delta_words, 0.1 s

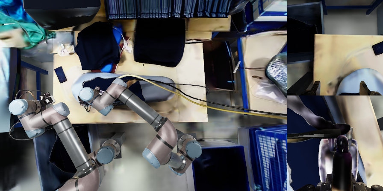R -323 1320 89, -6 100 2, -32 0 -95, 31. L -586 1191 13, 0 100 1, -2 -1 100, 70. Camera 1543, 0 100 7, 100 0 0

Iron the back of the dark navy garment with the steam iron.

R left 24 near 2 tipaway 0 close 31 L right 0 tipaway 0 open 1
